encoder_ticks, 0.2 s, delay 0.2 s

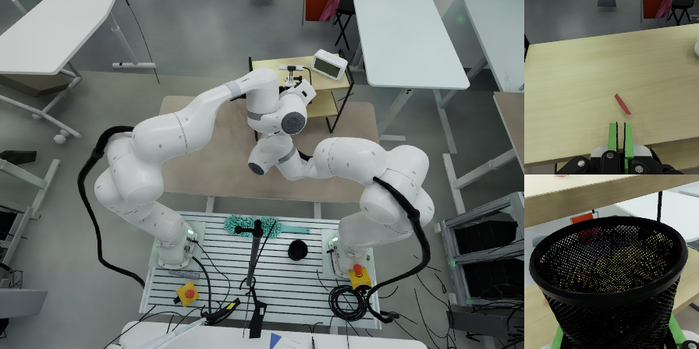R joints 10 -2 46 -133 -89 111 133, 491 -80 230, 92 -34 -20, -35 -94 0, 80. L joints -23 1 -35 -104 66 124 -86, 497 -74 375, 87 2 -50, 3 -100 0, 5. Camera -232 -16 1139, 42 2 -91, 5 -100 0
2156,2026,2576,539,1032,3306,3560,80,1787,2060,1651,860,2795,3458,1065,5

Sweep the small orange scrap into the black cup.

2156,2026,2576,539,1032,3306,3560,39,1787,2065,1653,850,2847,3464,1027,5
